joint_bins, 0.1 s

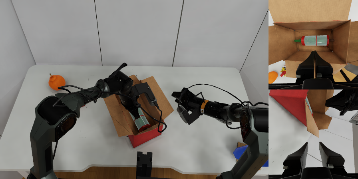R joints -2 97 -35 -67 -49 -73, 366 -160 160, 61 68 -40, 8 45 89, 35. L joints -39 110 -82 1 53 24, 323 28 144, 19 -15 -97, -91 -41 -11, 0. Camera -235 9 980, 62 1 -79, 2 -100 0

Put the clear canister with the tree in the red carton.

127 139 119 120 117 124 89 128 128 128 128 128 128 0
